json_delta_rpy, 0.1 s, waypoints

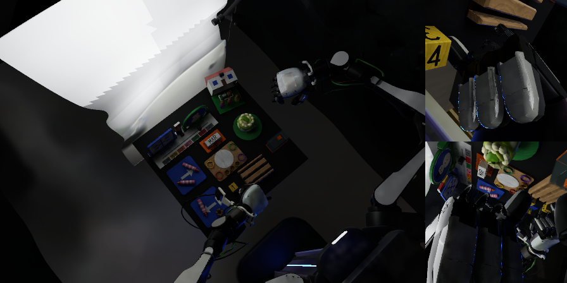R 407 -290 161, -43 44 -79, -71 -70 0, 23, tips 40 96 67, 43 47 72, 23 74 5, 38 72 -9, 49 71 -26. L 259 46 16, -18 1 -98, -5 -100 0, 32, tips 34 -101 75, 34 -43 76, 17 -76 7, 31 -76 -4, 42 -79 -24. Camera 215 248 1392, 21 -19 -96, -68 -74 0

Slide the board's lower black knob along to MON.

{"right": {"position": {"x": -0.2, "y": 0.5, "z": 0.0}, "rotation": {"roll": 0.0, "pitch": 0.0, "yaw": 0.1}, "grip": 0.30, "thumb": {"thumb_x": 0.0, "thumb_y": -0.7, "thumb_z": -0.1}, "index": {"index_x": 0.0, "index_y": 0.9, "index_z": -0.3}}, "left": {"position": {"x": 7.4, "y": -6.8, "z": 30.0}, "rotation": {"roll": -0.2, "pitch": -0.9, "yaw": 0.2}, "grip": 0.35, "thumb": {"thumb_x": 0.1, "thumb_y": 0.6, "thumb_z": -0.1}, "index": {"index_x": 0.0, "index_y": -0.5, "index_z": -0.1}}}
